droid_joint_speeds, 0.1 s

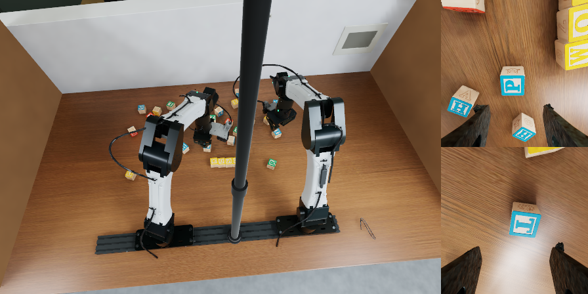R joints 3 121 94 -63 0 -23, 400 -224 79, 0 0 -100, 44 -90 0, 52. L joints -25 119 92 -63 0 78, 359 84 77, 0 0 -100, -98 21 0, 51. Camera -172 47 920, 51 -2 -86, -8 -100 -2

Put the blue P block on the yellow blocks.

[0.00, 0.00, -0.01, 0.00, 0.00, 0.00, 0.48, -0.02, 0.19, -0.13, 0.22, 0.01, -0.09, 0.48]
